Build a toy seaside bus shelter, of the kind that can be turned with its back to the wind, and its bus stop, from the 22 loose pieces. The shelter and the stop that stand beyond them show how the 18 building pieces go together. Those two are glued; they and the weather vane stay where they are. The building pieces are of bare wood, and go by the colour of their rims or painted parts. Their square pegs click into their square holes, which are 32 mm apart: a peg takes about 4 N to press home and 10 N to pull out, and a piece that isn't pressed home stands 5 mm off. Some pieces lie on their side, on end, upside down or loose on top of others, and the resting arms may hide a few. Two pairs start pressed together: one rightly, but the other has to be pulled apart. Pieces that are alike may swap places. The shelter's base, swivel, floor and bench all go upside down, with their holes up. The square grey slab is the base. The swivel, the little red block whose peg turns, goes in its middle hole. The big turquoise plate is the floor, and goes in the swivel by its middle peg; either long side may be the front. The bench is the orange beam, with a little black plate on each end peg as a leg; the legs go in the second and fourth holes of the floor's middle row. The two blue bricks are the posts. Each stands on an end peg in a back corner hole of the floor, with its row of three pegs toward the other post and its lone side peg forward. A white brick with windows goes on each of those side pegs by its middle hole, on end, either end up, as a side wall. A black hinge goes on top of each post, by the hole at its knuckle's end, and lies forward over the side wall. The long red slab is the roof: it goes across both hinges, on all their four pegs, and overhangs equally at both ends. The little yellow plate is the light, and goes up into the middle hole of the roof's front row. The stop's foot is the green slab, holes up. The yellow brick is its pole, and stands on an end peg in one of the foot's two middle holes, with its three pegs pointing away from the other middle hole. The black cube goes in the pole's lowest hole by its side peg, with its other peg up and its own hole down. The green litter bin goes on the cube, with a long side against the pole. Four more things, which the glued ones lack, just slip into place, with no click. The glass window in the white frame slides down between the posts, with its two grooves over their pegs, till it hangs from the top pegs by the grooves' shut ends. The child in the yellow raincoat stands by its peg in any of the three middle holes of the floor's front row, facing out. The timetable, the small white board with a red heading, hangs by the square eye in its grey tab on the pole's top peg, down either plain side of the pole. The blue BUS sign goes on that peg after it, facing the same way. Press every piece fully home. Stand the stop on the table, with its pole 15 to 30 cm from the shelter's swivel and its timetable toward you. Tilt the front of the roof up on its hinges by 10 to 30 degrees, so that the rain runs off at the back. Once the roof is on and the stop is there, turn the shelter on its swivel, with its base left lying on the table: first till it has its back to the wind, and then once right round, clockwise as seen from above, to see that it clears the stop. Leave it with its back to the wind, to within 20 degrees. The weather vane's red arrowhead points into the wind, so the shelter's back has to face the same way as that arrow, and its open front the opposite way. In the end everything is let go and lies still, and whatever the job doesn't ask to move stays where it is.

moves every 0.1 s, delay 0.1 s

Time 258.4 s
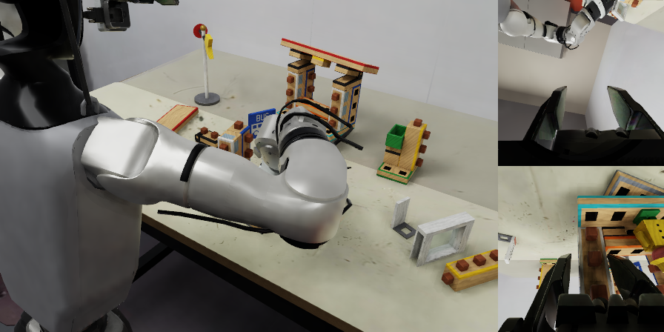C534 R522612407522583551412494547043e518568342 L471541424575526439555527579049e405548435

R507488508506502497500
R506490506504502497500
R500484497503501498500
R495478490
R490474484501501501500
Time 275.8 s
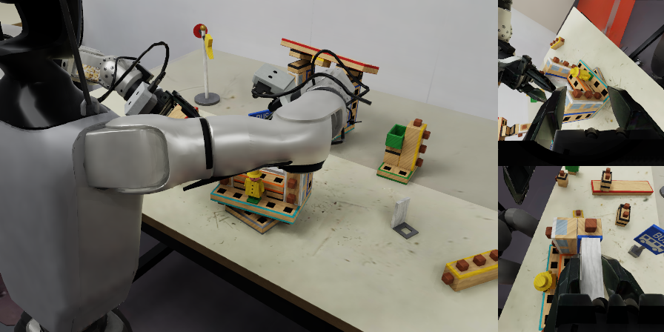C534 R505599428434566535544496590021e518563369 L480593415576550458436571469049e403561437

R499503500
hold
R499502499
hold
R500502499
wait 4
R501501499499500500514
R500501499499500500514
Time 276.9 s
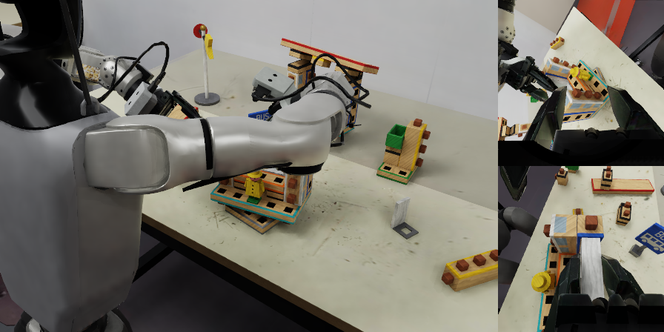C534 R505600428434566535544496590021e518564369 L480593415576550458436571469049e403561437

R500500500499500500511
R500496502
R501496502
R500496502
R500496502
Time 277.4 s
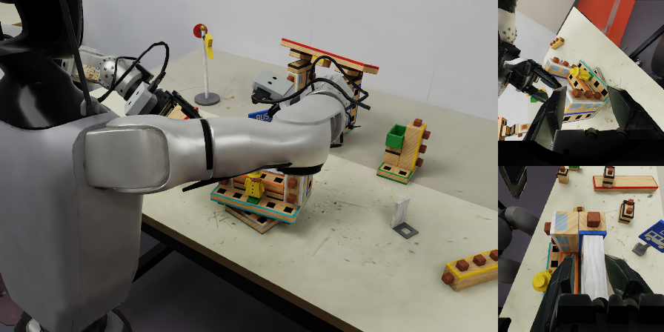C534 R505601427434567534544498590033e517564369 L480593415576550458436571469049e403561437

R507491497 L499504508496492499500
R514485493 L498508517492484498500
R521479489501503498500 L497515530485471496500
R525475487502506496500 L498519538480463495500
R524476485504515488513 L497522545477457495500
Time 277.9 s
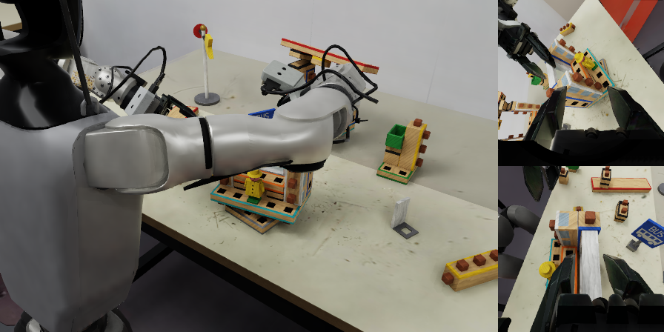C534 R510595425436568536545495589033e518561366 L479597422586543471448567447049e399563436

R521479485506522481513 L496522549476455495500
R516485485505523479510 L494524552476453495514
R511492487503520481505 L494525552475453495514
R510495491502516485500 L493526552475453495521
R510496492501513488500 L492526553476453495514e508527500
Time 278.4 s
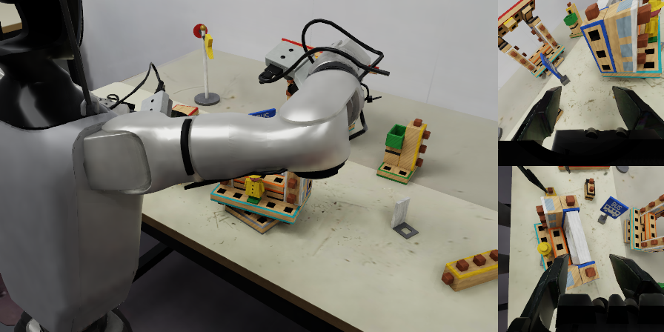C534 R519585418470576557566473571049e518552349 L478608442592535520505540408065e399570435

R506499495500508493500 L491524552477453495512e511528499
R504501497500504497500 L491521551478454495506
R502502500 L493518548481460495500
R503501500 L493519543483465496500
R503501500 L498516535489476498500
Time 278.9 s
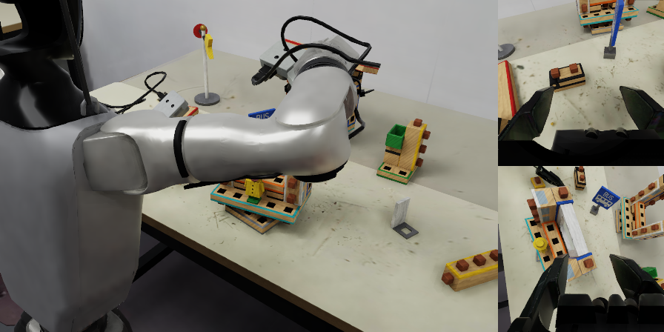C534 R520585417480578559569468565049e517550346 L476619460569543558561509421080e404581435

R503501500 L502512528493485498500
R503501499 L503504519498493499500
R502501499 L502499510500497499500
L502495504
L503495501
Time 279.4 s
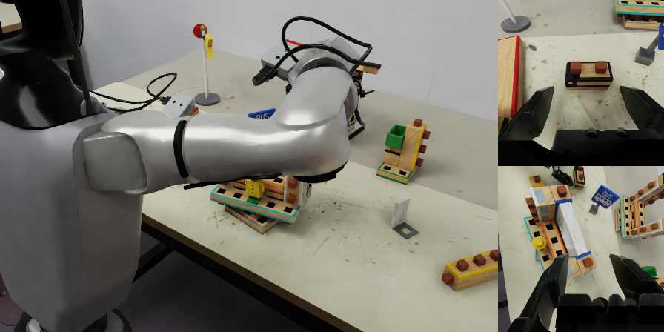C534 R521585417481578560569468564049e517550346 L476625470554550567578499437080e410585435

L503495501
L503495501
L503496501
L502497500
L501498500
hold
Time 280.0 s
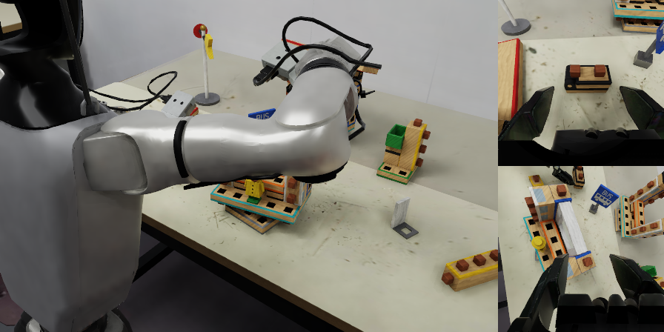C534 R521585417481578560569467564049e517550346 L476624470555549568578499437080e410585435

hold
hold
L505503506
L510508512
L512512517
L511514518
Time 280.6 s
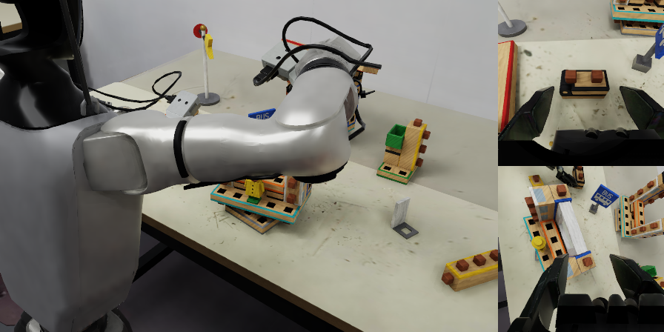C534 R521585417481578560569467564049e517550346 L479625472556549567578498437080e413585435

L507512515
L503511512
L500507507
L500504503
L499501501501500501460
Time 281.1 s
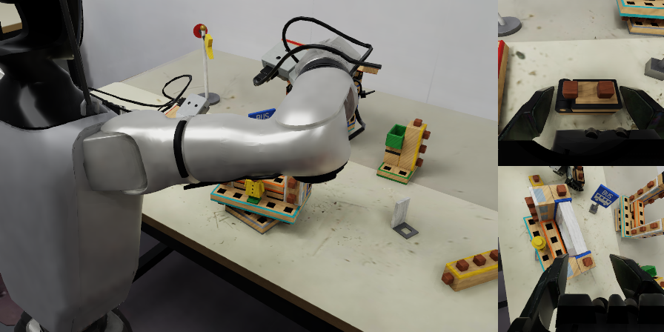C534 R521585417481578560569467564049e517550346 L482629477555549568578498438080e419588434

L500501500501501501460
L500501500501501501460
L500501500501501501460
L500501500500500500460
L500501500500500500460
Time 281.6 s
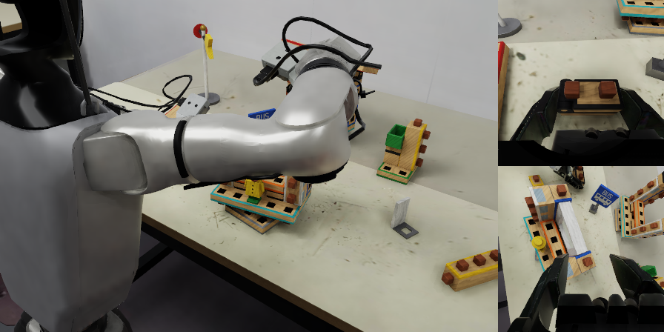C534 R521585417481578560569468564049e517550346 L482629477555549568578499437063e419588434

hold
hold
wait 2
L500488497500501500490
L501476495500503500490
L506457484500511497490
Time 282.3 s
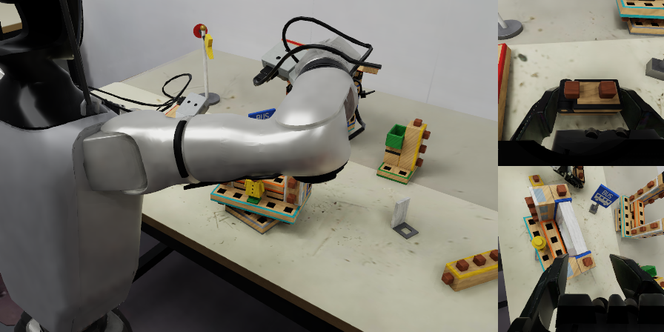C534 R521585417481578560569468564049e517550346 L482627477556549568577500436063e418586435

L511446475499517494490
L516440462498526492490
L521440453498532492490
L520443448499536493490
L520445444499539494490
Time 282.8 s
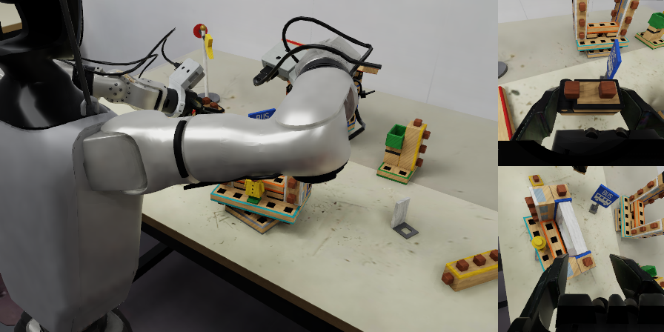C534 R521585417481578560569468564049e517550346 L486604466578543546552497415063e410574438

L520451440500542497490
L519456438501543499490
L517469440502541503490
L515478444503539505490e523493505
L512493453503532506490e525499504
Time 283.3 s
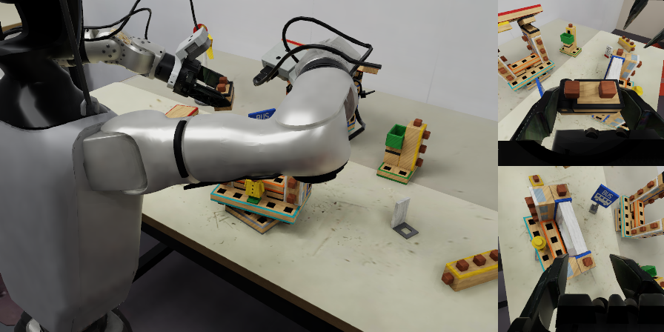C534 R521585417481578560569468564049e517550346 L495585439590542490490498401063e411564439

L509502464503525506490
L506509479503515503490
L503517489501508502490
L501512498
L501503499
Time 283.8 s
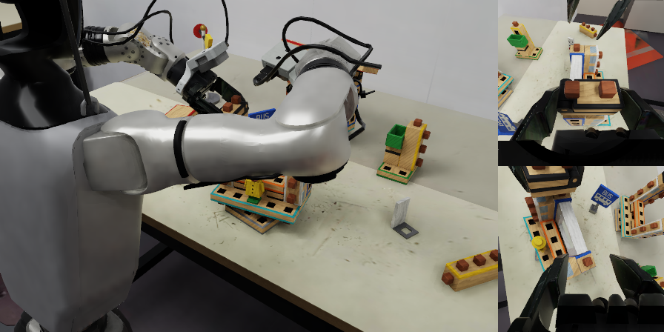C534 R521585417481578560569468564049e517550346 L498588426580549465460499408063e419565441

L501497500
L501497500
L501497501
L501497500
L501497500
L501497500
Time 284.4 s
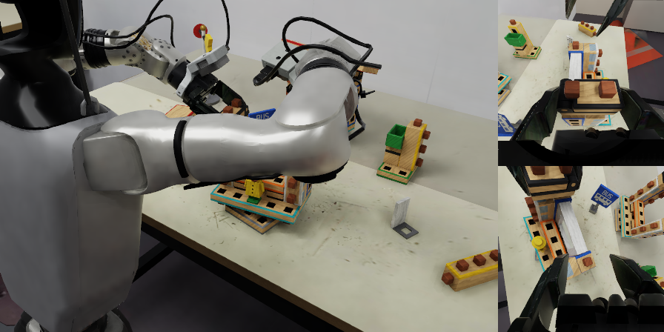C534 R521585417481578560569468564049e517550346 L498589426580549464459499409063e419565441

L501497500
hold
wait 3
L499502501
L498503502
L498503501
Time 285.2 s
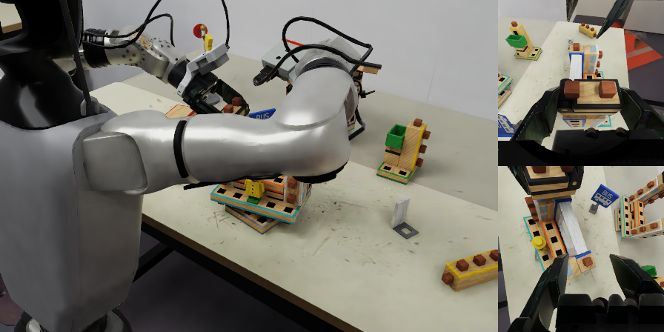C534 R521585417481578560569468564049e517550346 L498589426580548464460499409063e419565441

L499503502
L499503501
L500504501
L499504501
L500504502
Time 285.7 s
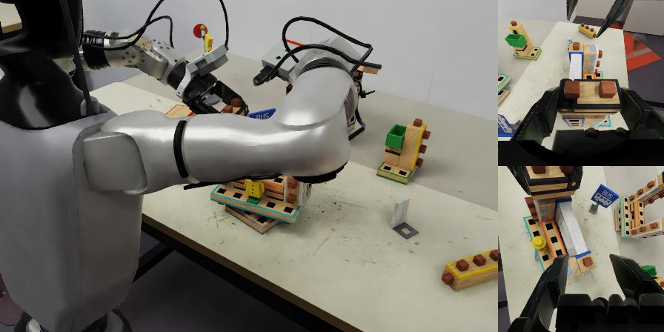C534 R521585417481578560569468564049e517550346 L498589426580547464460498409063e418566440

L499506501
L499507501
L499506500
L500503501
L499503501
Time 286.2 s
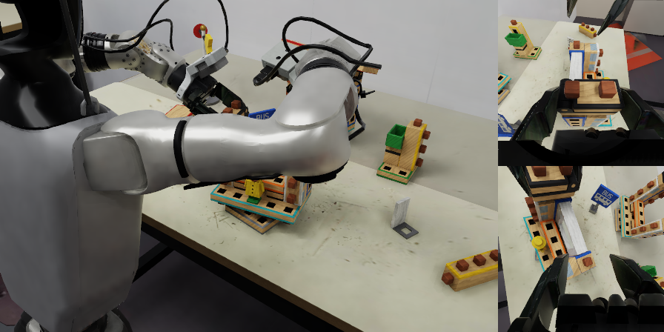C534 R521585417481578560569468564049e517550346 L498590427581547464460498408063e418566440

L499503500
L499503500
L499503501
L499503500
L499503500
hold
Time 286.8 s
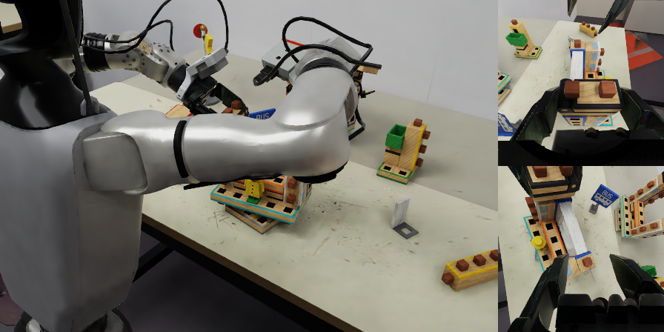C534 R521585417481578560569468564049e517550346 L498591427580548464460499408063e418567440

hold
hold
L500502500
L500504500
L500506500
L499508500
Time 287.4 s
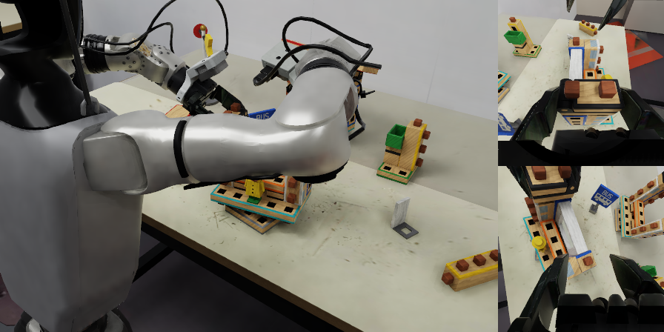C534 R521585417481578560569468564049e517550346 L498592427580548464460499408063e418567440

L499507500
L498507499
L498507499499500503490
L498506499499500503490
L498506499499500503490
L498506499499500503490
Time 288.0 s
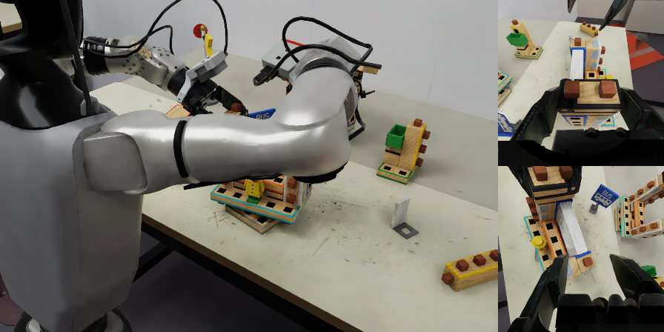C534 R521585417481578560569468564049e517550346 L498592427581546465460500408063e418568440

L498505499
L499504498
hold
hold
hold
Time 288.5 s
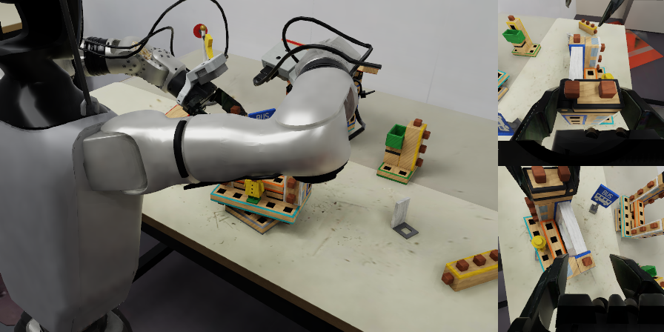C534 R521585417481578560569468564049e517550346 L498593427580548464460499409063e418568440

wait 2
L500501500499500500514
L500501500499500500513
L500501500499500500511
L502492501500500497500
L502492501501500497500
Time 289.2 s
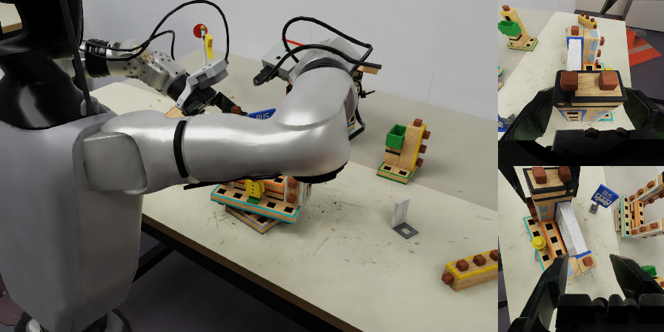C534 R521585417481578560569468564049e517550346 L497596427579550464460497408075e418568440

L502493501
L502495500
L491492505
L480488510500499499500
L470490515498495498500
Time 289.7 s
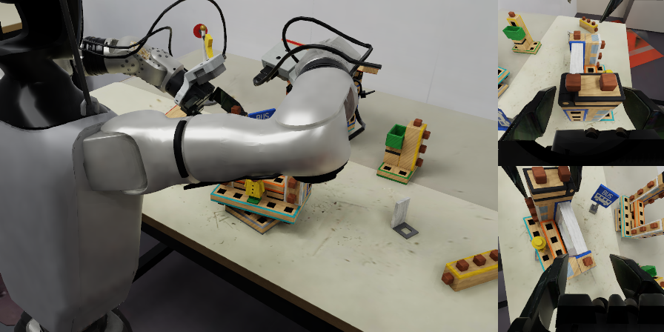C534 R521585417481578560569468564049e517550346 L496593429580549465461499408075e415567440

L466496516497492497500
L459510524495482495500
L456518530494475493500
L454524535494467493500
L454523538495463493500
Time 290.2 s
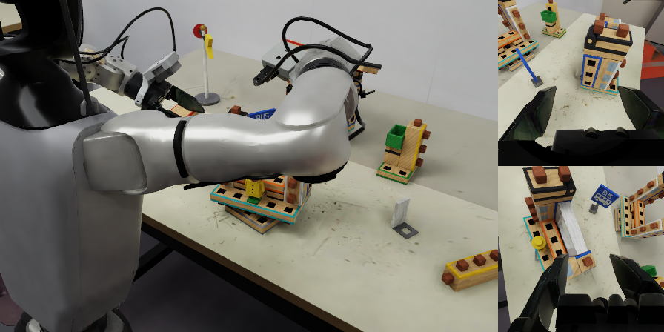C534 R521585417481578560569468564049e517550346 L477597441589544486487494401075e397565434

L452526541496458495500
L449529543496456498500
L448530543497454501505
L445531543497453505505
L450531538498458507500
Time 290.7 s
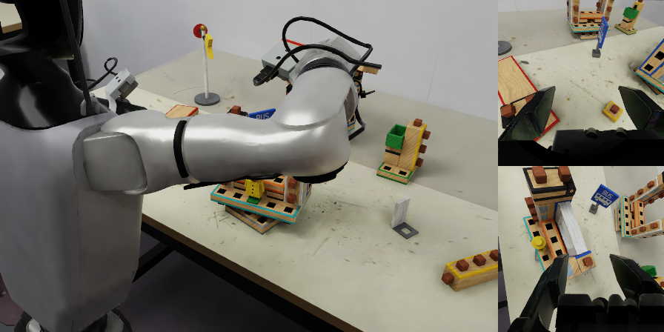C534 R521585417481578560569468564049e517550346 L455609460581541542550489414079e387563427

L456530533498463508500
L471527527499475507500
L482524522499484507500e502521501
L489517512499492505500e501514499
L492508506500496504500
